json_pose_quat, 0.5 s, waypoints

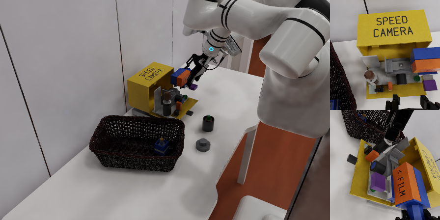R 429 -214 144, 56 63 -54, 71 -3 70, 28. L 343 -83 190, 39 -4 -92, -12 -99 -1, 45. Camera -50 783 731, 42 -70 -58, -86 -51 0
{"right": {"position": [0.429, -0.214, 0.144], "rotation": [0.035, 0.536, 0.696, 0.476], "gripper": 0.028}, "left": {"position": [0.343, -0.083, 0.190], "rotation": [0.006, 0.978, -0.059, 0.200], "gripper": 0.045}}

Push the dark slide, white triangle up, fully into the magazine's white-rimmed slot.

{"right": {"gripper": 0.000}, "left": {"position": [0.339, -0.085, 0.186], "rotation": [0.002, 0.982, -0.016, 0.187], "gripper": 0.044}}
